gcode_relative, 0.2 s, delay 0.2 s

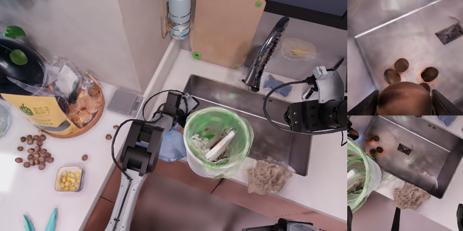R 283 -295 315, 45 -1 -89, 2 -100 2, 98. L 535 -46 -121, 38 -55 -75, -81 -59 2, 48. Camera 54 56 842, 45 -3 -89, -10 -99 -2

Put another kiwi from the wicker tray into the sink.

T1 G91 G1 X0.0 Y0.0 Z0.0 A0.0 B0.0 C0.0 S98.2
T2 G91 G1 X1.6 Y-6.3 Z-10.8 A-0.1 B0.1 C-1.6 S46.3
